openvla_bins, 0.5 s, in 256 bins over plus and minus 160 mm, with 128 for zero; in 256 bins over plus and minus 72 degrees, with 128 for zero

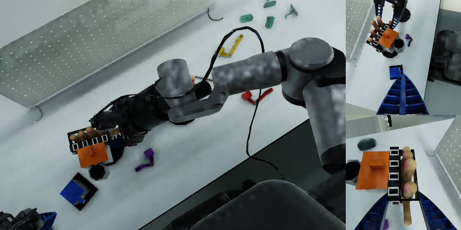R -170 45 879, -66 32 68, -28 -94 18, 54. L -263 221 704, 39 -24 89, 73 67 -14, 0. Camera 1055, 0 -20 -98

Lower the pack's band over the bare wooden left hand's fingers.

128 129 133 128 128 128 32 128 128 128 128 128 128 0
